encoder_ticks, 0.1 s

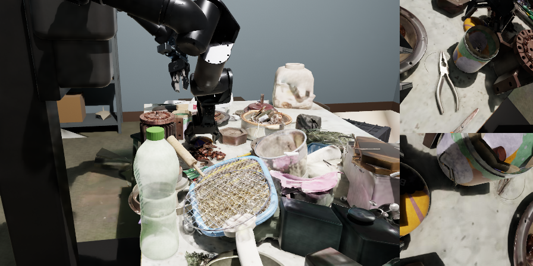R joints -71 -15 122 -85 -63 23 5, 344 63 8, 1 50 -87, 100 -2 0, 87. L joints -82 84 -120 -91 -2 -45 -37, 303 342 152, 0 -59 -81, -77 52 -37, 34. Camera 133 -1102 476, 16 92 -34, 99 -17 1
1245,1877,3431,1076,1336,2309,2102,87,1112,3003,686,1010,2030,1541,1631,34

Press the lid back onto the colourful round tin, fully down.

1243,1876,3430,1073,1335,2310,2100,46,1112,3003,686,1010,2030,1541,1631,33
